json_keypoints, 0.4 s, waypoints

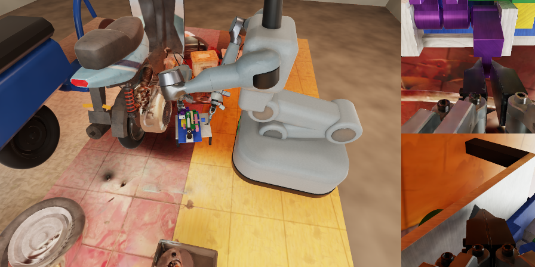R 245 -68 113, 9 74 -66, -24 66 71, 0. L 444 -28 199, 16 6 -99, -35 94 0, 7. Camera 63 880 1126, 16 -63 -76, -97 -25 0
{"right": {"points": [233.9, -157.3, 192.1, 247.5, -74.6, 105.6, 242.7, -61.4, 119.8]}, "left": {"points": [425.3, -35.0, 316.9, 439.6, -14.9, 198.6, 449.0, -40.2, 198.6]}}

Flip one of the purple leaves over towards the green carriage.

{"right": {"points": [233.1, -158.3, 192.0, 247.5, -75.7, 105.5, 242.7, -62.5, 119.7]}, "left": {"points": [424.7, -36.2, 315.6, 436.1, -8.9, 197.4, 450.6, -48.3, 197.1]}}
